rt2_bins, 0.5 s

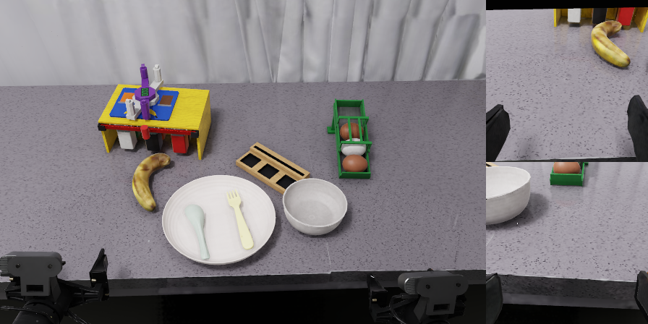R 177 -275 39, 94 10 -34, 9 -100 -3, 100. L 193 288 67, 95 -1 -31, -2 -100 0, 100. Camera -251 0 726, 72 0 -69, 0 -100 0

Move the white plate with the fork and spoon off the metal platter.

0 128 128 128 128 128 128 0 163 98 141 96 177 107 61
